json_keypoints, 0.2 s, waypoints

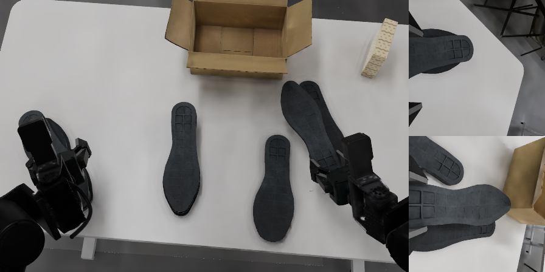R 513 -199 71, 63 34 -70, 47 -88 0, 53. L 431 345 132, 61 36 -70, 51 -86 1, 79. Camera 142 6 1094, 36 5 -93, 15 -99 0
{"right": {"points": [437.2, -240.3, 154.9, 495.7, -167.1, 71.5, 530.3, -231.5, 71.3]}, "left": {"points": [357.2, 302.6, 216.2, 455.9, 303.0, 132.0, 405.8, 387.9, 131.3]}}

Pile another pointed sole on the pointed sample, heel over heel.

{"right": {"points": [425.3, -224.6, 162.0, 479.6, -154.3, 78.0, 508.0, -191.6, 78.2]}, "left": {"points": [348.5, 292.7, 218.7, 445.2, 276.4, 133.5, 410.2, 369.3, 133.9]}}
